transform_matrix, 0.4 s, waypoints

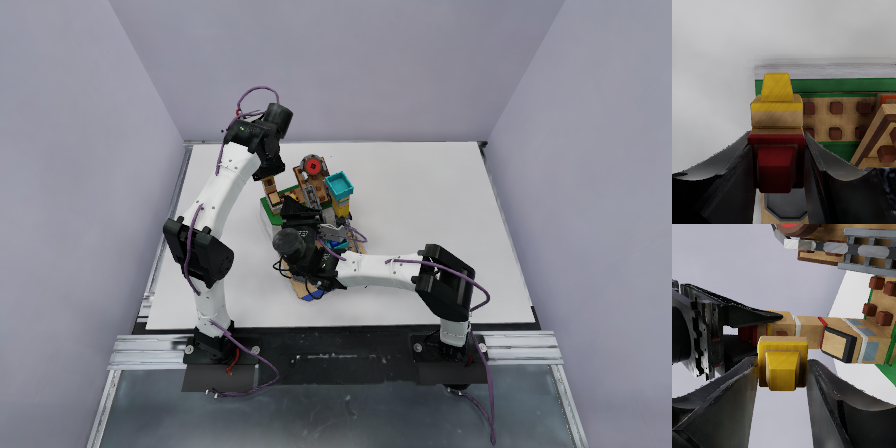R 307 113 241, 100 -1 -8, -8 -12 -99, 31. L 412 190 241, 53 27 -80, 44 -90 -1, 31. Camera -173 14 950, 51 -2 -86, -1 -100 1
right matrix: 0.004 -0.084 0.996 0.307 -0.992 -0.124 -0.006 0.113 0.124 -0.989 -0.083 0.241; gripper: 0.031
left matrix: 0.724 0.439 0.532 0.412 0.349 -0.899 0.266 0.190 0.595 -0.007 -0.804 0.241; gripper: 0.031

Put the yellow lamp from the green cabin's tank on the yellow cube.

right matrix: -0.057 -0.020 0.998 0.328 -0.998 -0.035 -0.058 0.141 0.037 -0.999 -0.018 0.241; gripper: 0.017
left matrix: 0.738 0.439 0.513 0.409 0.345 -0.898 0.273 0.191 0.580 -0.024 -0.814 0.236; gripper: 0.018
